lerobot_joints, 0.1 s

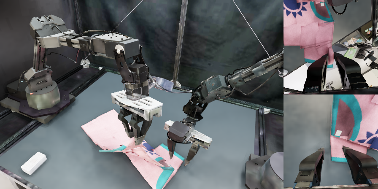R joints -10 6 42 35 49 -115, -38 -164 35, -45 7 -89, 18 98 -2, 44. L joints -15 34 -42 -4 87 -78, -168 -68 214, -15 -21 -97, -41 -87 25, 11. Camera -472 -222 588, 74 34 -57, 43 -90 2
{"right_j1.pos": -10.5, "right_j2.pos": 6.2, "right_j3.pos": 42.1, "right_j4.pos": 34.8, "right_j5.pos": 48.6, "right_j6.pos": -114.7, "right_grip.pos": 81, "left_j1.pos": -15.2, "left_j2.pos": 34.0, "left_j3.pos": -42.3, "left_j4.pos": -3.7, "left_j5.pos": 86.5, "left_j6.pos": -78.3, "left_grip.pos": 21}

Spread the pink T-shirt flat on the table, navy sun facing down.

{"right_j1.pos": -10.1, "right_j2.pos": 8.1, "right_j3.pos": 42.6, "right_j4.pos": 35.8, "right_j5.pos": 47.0, "right_j6.pos": -116.3, "right_grip.pos": 81, "left_j1.pos": -15.2, "left_j2.pos": 34.0, "left_j3.pos": -42.3, "left_j4.pos": -3.7, "left_j5.pos": 86.5, "left_j6.pos": -78.3, "left_grip.pos": 0}
